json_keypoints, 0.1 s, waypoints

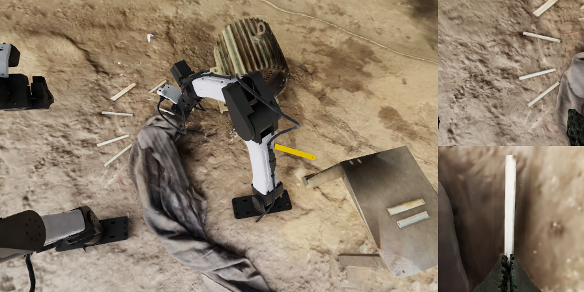R 392 -23 22, 17 35 -92, 85 -53 -5, 5. L 272 307 320, 46 0 -89, -1 -100 -1, 94. Camera -103 -22 778, 40 -16 -90, -18 -98 10
{"right": {"points": [371.7, -64.4, 132.5, 381.3, -16.2, 22.3, 402.3, -29.3, 21.2]}, "left": {"points": [216.9, 306.7, 426.6, 271.7, 250.2, 319.6, 272.8, 364.2, 320.7]}}

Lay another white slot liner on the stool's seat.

{"right": {"points": [373.7, -64.3, 163.0, 391.7, -16.7, 53.9, 408.4, -27.7, 53.7]}, "left": {"points": [216.8, 306.7, 426.7, 271.6, 250.2, 319.8, 272.8, 364.2, 320.9]}}
